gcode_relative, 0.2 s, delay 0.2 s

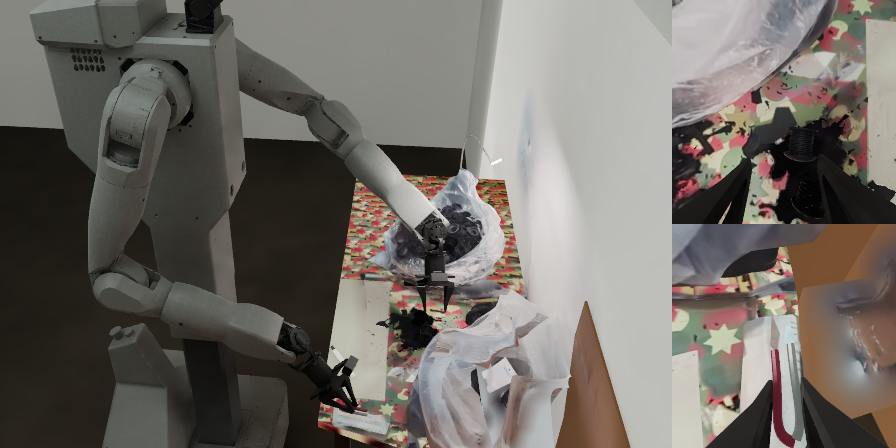R 467 -324 59, 72 -27 -64, -27 -96 10, 22. L 663 4 113, 7 -56 -82, -99 -11 -1, 53. Base. Camera 571 -1464 1382, -10 82 -56, 99 12 0

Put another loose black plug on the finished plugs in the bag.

T1 G91 G1 X-2.7 Y-1.4 Z-6.7 A0.0 B0.2 C-0.1 S0.0
T2 G91 G1 X-0.2 Y-2.7 Z-4.2 A0.0 B0.0 C0.0 S54.2
